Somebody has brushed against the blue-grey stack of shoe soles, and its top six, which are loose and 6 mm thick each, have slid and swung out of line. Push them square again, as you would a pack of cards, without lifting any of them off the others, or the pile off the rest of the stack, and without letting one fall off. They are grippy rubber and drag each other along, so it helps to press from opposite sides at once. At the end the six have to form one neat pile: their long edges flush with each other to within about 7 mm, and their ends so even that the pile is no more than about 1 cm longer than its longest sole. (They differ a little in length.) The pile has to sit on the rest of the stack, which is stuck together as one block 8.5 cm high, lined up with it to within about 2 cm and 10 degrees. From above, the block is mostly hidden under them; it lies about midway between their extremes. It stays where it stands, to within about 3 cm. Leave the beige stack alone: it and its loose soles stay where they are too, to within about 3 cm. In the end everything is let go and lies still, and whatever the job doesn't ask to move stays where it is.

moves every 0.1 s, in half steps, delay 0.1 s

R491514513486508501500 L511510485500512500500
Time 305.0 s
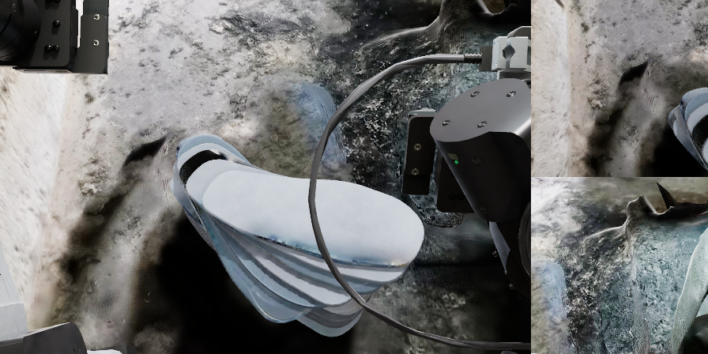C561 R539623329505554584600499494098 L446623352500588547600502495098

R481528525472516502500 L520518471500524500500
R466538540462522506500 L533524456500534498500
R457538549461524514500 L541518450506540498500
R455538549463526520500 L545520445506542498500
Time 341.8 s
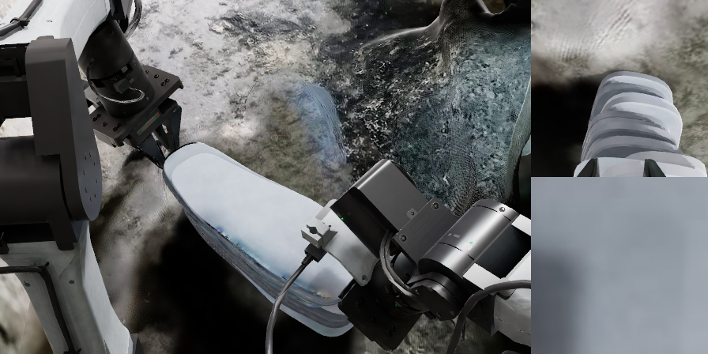C561 R516680309476595519564501577028 L461681356527594477564501577020

R481472523510500507500 L514500491496500492500
R481472523510500507500 L514500493496500494500
R481472523510500507500 L512500493496502494500
R481472523510500507500 L510500495
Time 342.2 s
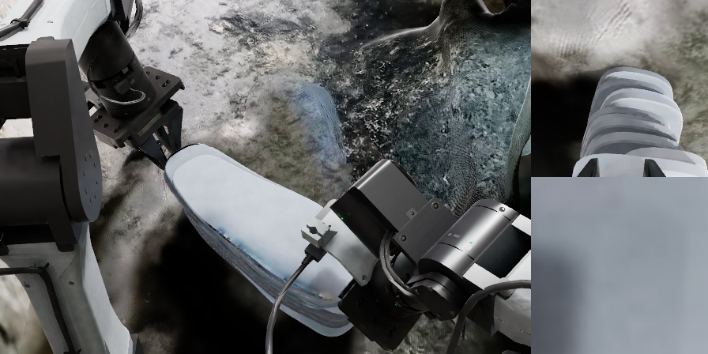C561 R516680309476595519564501577028 L461681356527593477564501577020

R481472523510500507500 L508500496
R481472523510500507500 L508500496
R481472523510500507500 L508500496
R481472523510500507500 L508500498
R481472523510500507500 L508500498
R481472523510500507500 L508500498
R481472523510500507500 L508500498
R481472523510500507500 L508500500
R481472523510500507500 L508500500
R481472523510500507500 L508500500
R481472523510500507500 L504502502
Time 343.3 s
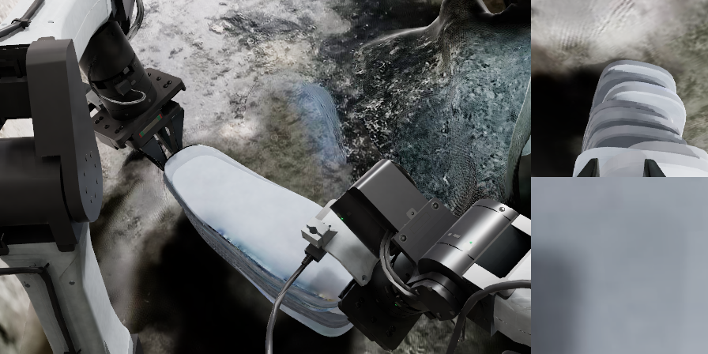C561 R516680309476595519564501577028 L462681355528593475564501577020

R481472523510500507500 L504502504
R481472523510500507500 L504502502
R481472523510500507500 L504502502
R481472523510500507500 L504502502
R481472523510500507500 L504502502
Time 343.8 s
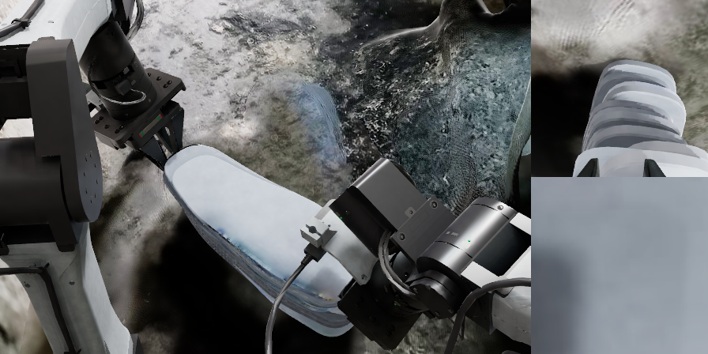C561 R516680309476595519564501577028 L462681355528593475564501577020

R481472523510500507500 L504502502
R481472523510500507500 L504502502
R481472523510500507500 L504502502
R481472523511500509500 L504502502
R497484510508500506500 L502502504
R510494497508500504500 L502502504
R521494489508500504500 L494502508502500500500
R531496480506500504500 L485500515
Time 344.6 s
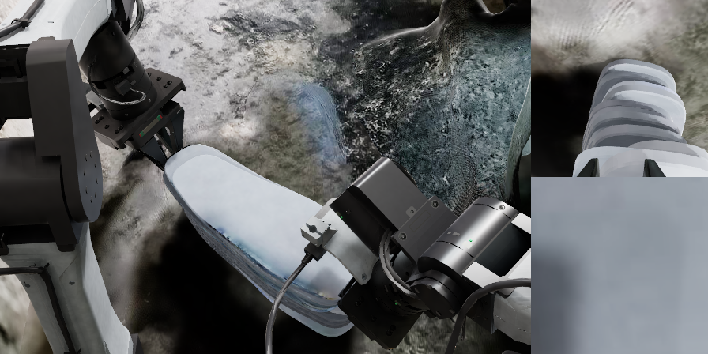C561 R516679310475595520564500577028 L462681355529592475564501577020

R537484476502500498509 L473490524504500506513
R538476472496500494509 L462480532509500510513
R531448478496500494519 L454464541515498515524
R517420489500500498516 L448454543517498519518
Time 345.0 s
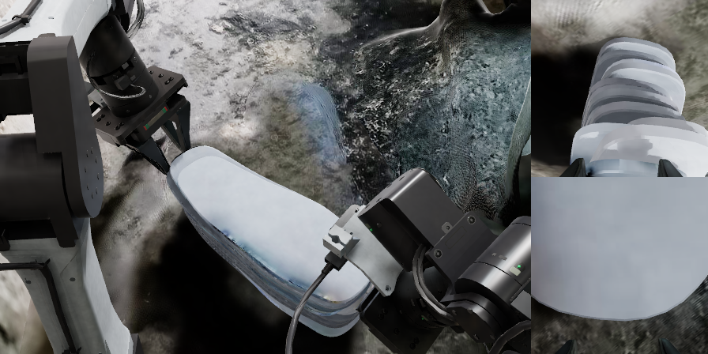C561 R520674306474594523564499577040 L464678354532590472565501576037

R510410493502500500516 L446452541519498523518
R510416493500500500509 L446452537519498525510
R510452495 L446468531517498525505
R510484495496500496500 L446482531517498525500
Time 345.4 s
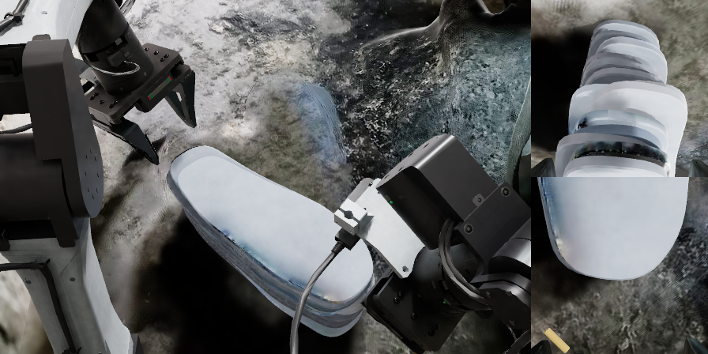C561 R521659306472592525563499577060 L464671356532591474565499576059

R512504491494500494500 L447490527515498523500
R512506491494500494500 L449490525515498523500
R510506491494500494500 L449490525515498523500
R510506491494500494500 L449490527515498523500
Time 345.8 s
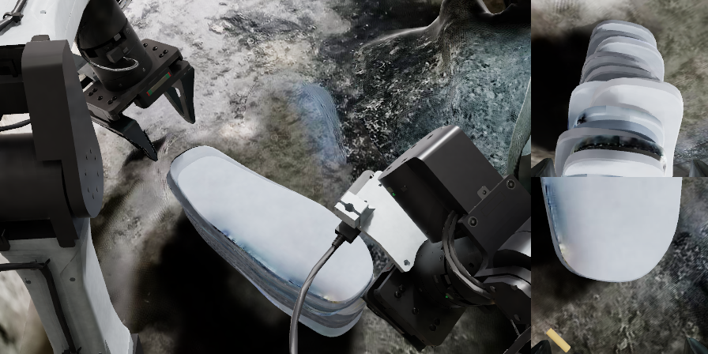C561 R521658306472593525564498577060 L463670357532591474565499576059

R506502496 L453492523513498521500
R504500498 L461496514509498518500
L472498508505498514500
L482498503502500508500
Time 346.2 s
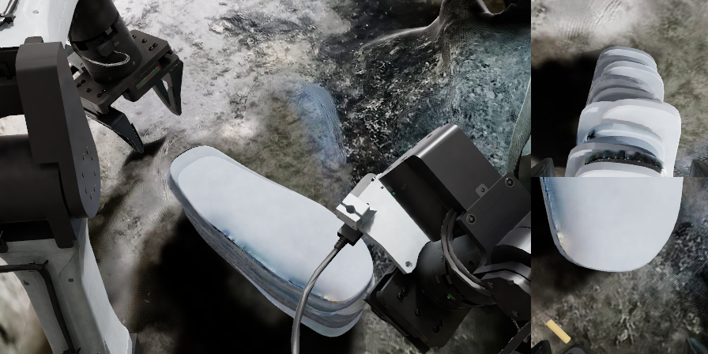C561 R522658305473594523564499577060 L459669359526594479565500576059

L490500503
L496500502
hold
hold
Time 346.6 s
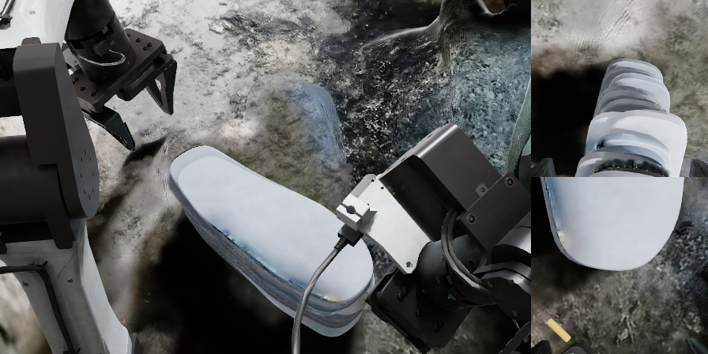C561 R522658305474594523563499577060 L457669359523595479565501576059

hold
hold
hold
hold
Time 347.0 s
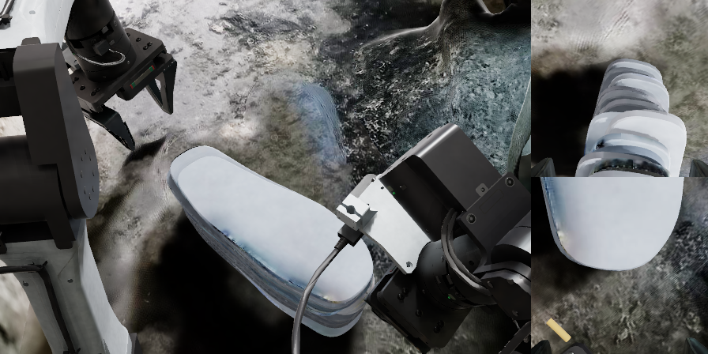C561 R522658305474594523563499577060 L457669360523595479565501576060

hold
hold
hold
hold
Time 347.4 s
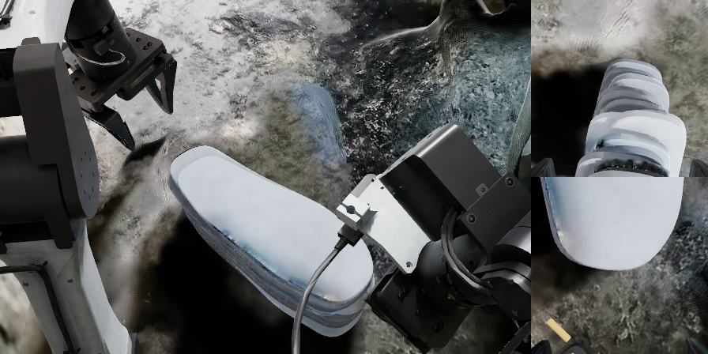C561 R522658305474594523563499577060 L457669360523595479565501576060

hold
hold
hold
hold
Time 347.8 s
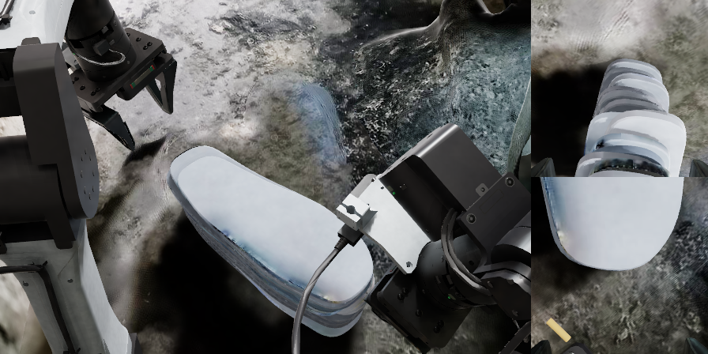C561 R522658305474594523563499577060 L457669360523595479565501576060

done
